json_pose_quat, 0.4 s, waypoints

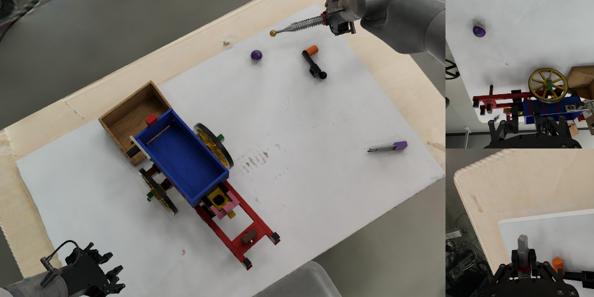R 603 -463 68, 41 -13 -90, -88 21 -43, 16. L 349 187 194, 9 -50 -86, 99 17 0, 21. Camera 189 64 1038, 27 -16 -95, -51 -86 0
{"right": {"position": [0.603, -0.463, 0.068], "rotation": [0.125, -0.601, 0.769, -0.179], "gripper": 0.016}, "left": {"position": [0.349, 0.187, 0.194], "rotation": [0.200, 0.623, 0.737, -0.169], "gripper": 0.021}}

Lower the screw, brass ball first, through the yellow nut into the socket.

{"right": {"position": [0.552, -0.397, 0.190], "rotation": [0.206, -0.523, 0.823, -0.078], "gripper": 0.000}, "left": {"gripper": 0.020}}
